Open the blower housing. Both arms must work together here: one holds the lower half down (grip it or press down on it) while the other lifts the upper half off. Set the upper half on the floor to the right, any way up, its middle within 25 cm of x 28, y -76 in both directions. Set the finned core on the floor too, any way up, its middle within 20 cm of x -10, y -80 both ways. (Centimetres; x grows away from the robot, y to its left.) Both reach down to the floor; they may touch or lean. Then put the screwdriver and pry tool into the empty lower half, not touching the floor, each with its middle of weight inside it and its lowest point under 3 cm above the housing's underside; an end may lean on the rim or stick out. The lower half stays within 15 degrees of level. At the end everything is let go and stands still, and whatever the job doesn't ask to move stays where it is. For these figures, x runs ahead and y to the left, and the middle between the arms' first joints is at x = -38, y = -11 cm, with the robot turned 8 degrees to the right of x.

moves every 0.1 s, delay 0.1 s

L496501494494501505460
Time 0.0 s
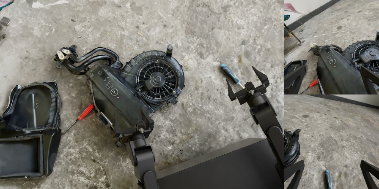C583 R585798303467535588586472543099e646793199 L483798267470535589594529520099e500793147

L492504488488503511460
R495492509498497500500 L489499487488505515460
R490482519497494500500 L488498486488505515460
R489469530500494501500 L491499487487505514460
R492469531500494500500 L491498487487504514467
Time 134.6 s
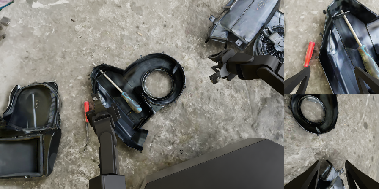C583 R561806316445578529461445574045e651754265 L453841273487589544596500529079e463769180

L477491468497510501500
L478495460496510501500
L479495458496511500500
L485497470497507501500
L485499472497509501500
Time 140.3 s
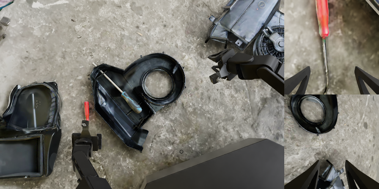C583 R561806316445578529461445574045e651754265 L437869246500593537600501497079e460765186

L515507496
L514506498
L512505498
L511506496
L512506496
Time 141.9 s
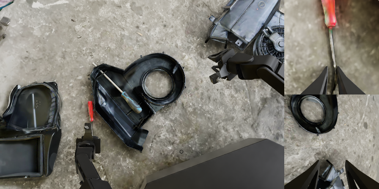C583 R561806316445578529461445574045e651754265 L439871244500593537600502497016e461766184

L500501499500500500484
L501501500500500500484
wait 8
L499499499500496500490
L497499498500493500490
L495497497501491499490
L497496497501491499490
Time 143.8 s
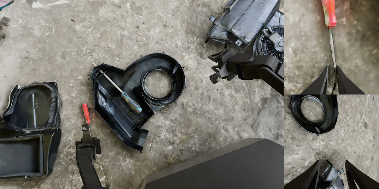C583 R561806316445578529461445574045e651754265 L437868241494594534599502511016e459767175

L499457506504501499490
L501470507504501500490
L499483506503501500490
L501493503
L499494502
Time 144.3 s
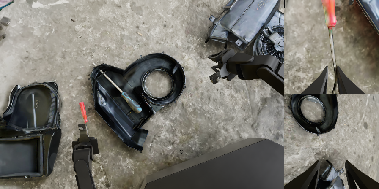C583 R561806316445578529461445574045e651754265 L437857242495593535599502511016e455764167

L499494503
L499494503
L498495501
L497496500
L497498498
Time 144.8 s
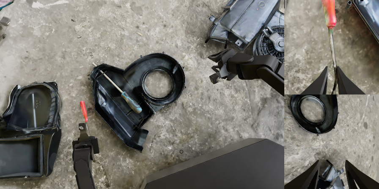C583 R561806316445578529461445574045e651754265 L437856243495593536599501511016e455763166

hold
hold
hold
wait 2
L509488509499496500490
L518477518498491499490
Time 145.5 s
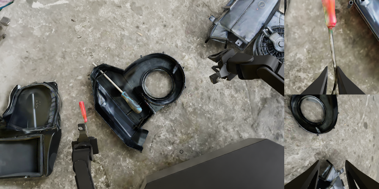C583 R561806316445578529461445574045e651754265 L437856242494594534599502513016e455763166

L531470531501492498490
L536470537502492498490
L543483536502494497490
L548491536502496497490
L543495531501495498490
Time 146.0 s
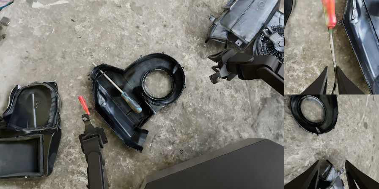C583 R561806316445578529461445574045e651754265 L447846250489595529595501532016e458767167

L538494532501496499490
L537494533501496499490
L540495534501496499490
L533497526
L532499526501498499490e521513522
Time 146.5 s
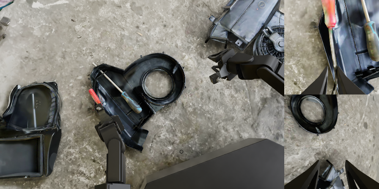C583 R561806316445578529461445574045e651754265 L463845261488596526590500543016e466774176

L530500525499494500490e525513526
L536501529500494498490
L527512524
L514523515
L506533504497499501490
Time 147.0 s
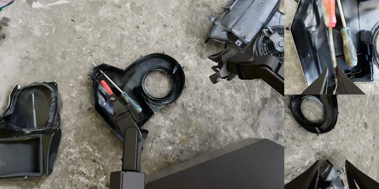C583 R561806316445578529461445574045e651754265 L475847270488596526587498549016e476779185

L505530501497500500490
L504524502
L503514504
L504511505
L505510507
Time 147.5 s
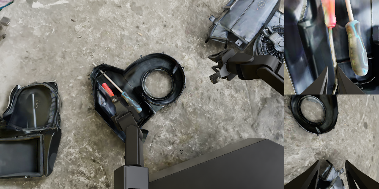C583 R561806316445578529461445574045e651754265 L476858269487596524587499550016e480780188

L505510506
L505507505
L504506505
L505506507
L505507507
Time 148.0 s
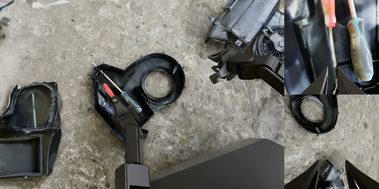C583 R561806316445578529461445574045e651754265 L476862269487596524587500550016e481780190

L505507506
L504505505
L504502505
L505502505
L505501505
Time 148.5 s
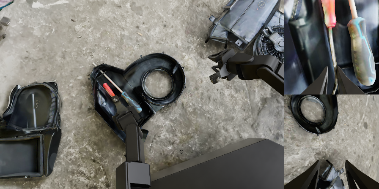C583 R561806316445578529461445574045e651754265 L476864270487596524587500549016e482780191

L505501504
L505501505
L504501504
L504500503
L502500501
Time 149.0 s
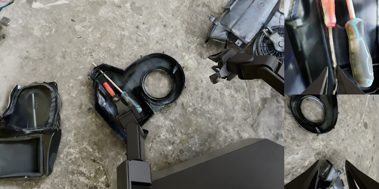C583 R561806316445578529461445574045e651754265 L477864271487596524587499550016e483780193

hold
hold
L499502500
L499505500
L500504500499500500518
L501503499499499500518
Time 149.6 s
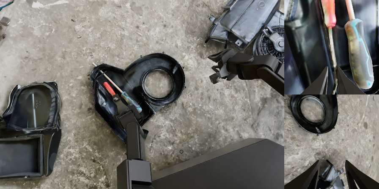C583 R561806316445578529461445574045e651754265 L476865271487596524587499549017e483780193

L501502499500500500516
L502502498
L501502497
L501502497
L501502498
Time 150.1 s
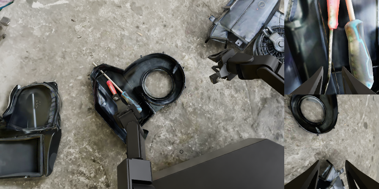C583 R561806316445578529461445574045e651754265 L477865272487596524587499550033e483780194

L501502498
L501501498
L500490499
L500478500
L500470506
L495469506502501502500
L497478512506497505519
L500485520511493507519
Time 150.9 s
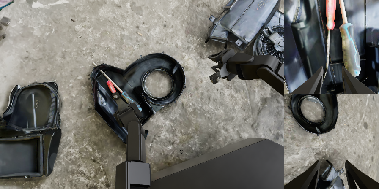C583 R561806316445578529461445574045e651754265 L477856273487596523585499552037e482780192

L508494521510491505510
L515498522509492503500
L510501517507493502500
L498502506503495502500
L494500504502496502500
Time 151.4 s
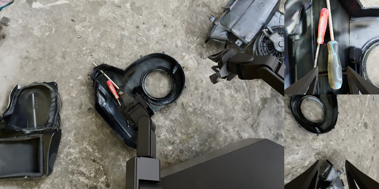C583 R561806316445578529461445574045e651754265 L481854282477590536579496562051e489782195

L495498508503495503500
L500498510503495502500
L502497512504497501500
L498496510504496502500
L496498508503495502500
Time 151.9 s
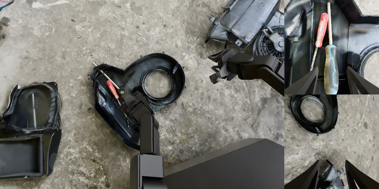C583 R561806316445578529461445574045e651754265 L481854285471587539575495566051e493783197

L499498509503496501500
L500497507
L498497503
L496497502
L496497502
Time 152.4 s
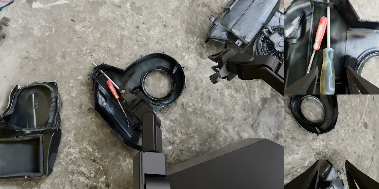C583 R561806316445578529461445574045e651754265 L482854287468586541573494568051e495783199

L496497502
L496497502
L497498502
L498499502
hold
hold
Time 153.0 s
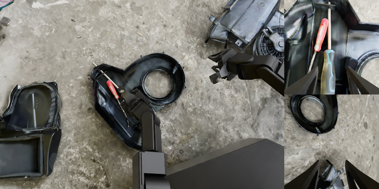C583 R561806316445578529461445574045e651754265 L481853288468586541572494569051e495782200

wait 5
L498507500
L496513500
L496519497
L496521496
L497522496
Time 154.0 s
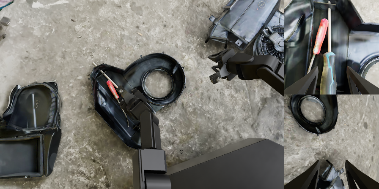C583 R561806316445578529461445574045e651754265 L479858289468585542572493569051e496781202

L498521497
L499518497
L499515496
L499510495498499500460
L499506495498499500460
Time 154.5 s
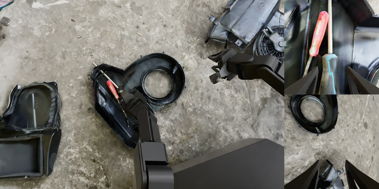C583 R561806316445578529461445574045e651754265 L479865289467585542572494569044e498778209

L501502498499500499463
L501501499500500499470
L501501499500500499470
L501501499500500499470
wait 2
L502500497
L504499496
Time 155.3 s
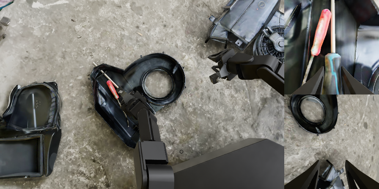C583 R561806316445578529461445574045e651754265 L479865289467585540572495570030e498778209

L505498494
L505499492
L503498492
L500498491
L499498492500501503490
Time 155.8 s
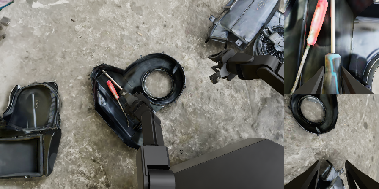C583 R561806316445578529461445574045e651754265 L483865286470586540571492570030e499781205

L499498493500502503490
L500498494501502503490
L499498493501501503490
L498499494500501503490
L495499496500502503490
